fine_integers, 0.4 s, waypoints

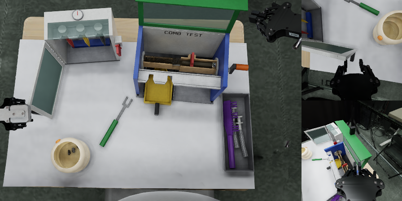R 509 -192 401, 47 73 -49, 84 -54 0, 5. L 330 400 157, 21 -42 -88, -98 -6 -20, 35. Camera 176 40 1036, 22 0 -98, 1 -100 0
50927,-19203,40058,-20754,-11291,-12131,451,33008,39961,15688,20723,-20377,6798,3511

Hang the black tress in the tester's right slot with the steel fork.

50930,-19202,40079,-20764,-11294,-12123,392,28477,38989,18318,23293,-16975,7169,3568
